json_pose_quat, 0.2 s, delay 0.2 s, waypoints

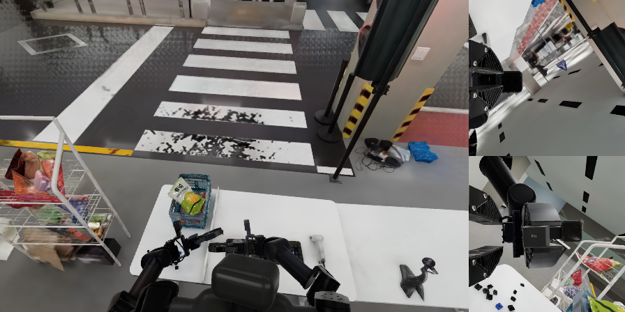R 354 155 204, -10 99 -2, 60 4 -80, 28. L 419 119 249, 37 -91 19, -61 -8 79, 15. Camera -101 31 1332, 69 3 -72, 6 -100 2
{"right": {"position": [0.354, 0.155, 0.204], "rotation": [0.672, -0.666, -0.261, -0.189], "gripper": 0.028}, "left": {"position": [0.419, 0.119, 0.249], "rotation": [0.673, 0.631, -0.079, 0.378], "gripper": 0.015}}

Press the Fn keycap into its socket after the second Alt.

{"right": {"position": [0.354, 0.159, 0.208], "rotation": [0.678, -0.659, -0.264, -0.192], "gripper": 0.029}, "left": {"position": [0.421, 0.115, 0.259], "rotation": [0.679, 0.622, -0.077, 0.382], "gripper": 0.000}}
